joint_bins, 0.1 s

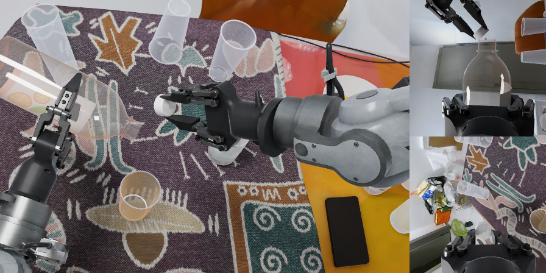R joints 53 64 -117 113 -136 14 -17, 506 45 277, 52 57 -64, -61 -27 -74, 31. L joints 70 -64 -16 -92 72 -7 -24, 541 171 258, 91 -39 16, 15 -5 -99, 81. Camera 153 202 845, 45 -30 -84, -14 -95 27

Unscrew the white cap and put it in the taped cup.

128 128 130 126 138 133 133 39 128 131 131 129 140 133 124 202
